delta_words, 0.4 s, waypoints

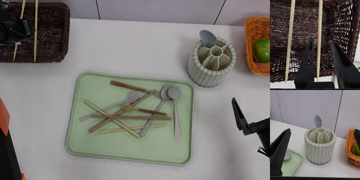R 286 690 229, -34 -7 94, 94 -2 34, 97. L -312 779 460, 22 82 53, 95 -31 8, 25. Camera 925, 0 94 33, 100 0 0

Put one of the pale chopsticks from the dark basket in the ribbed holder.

R right 0 tipaway 0 L right 4 down 34 away 24 cw 1 close 1
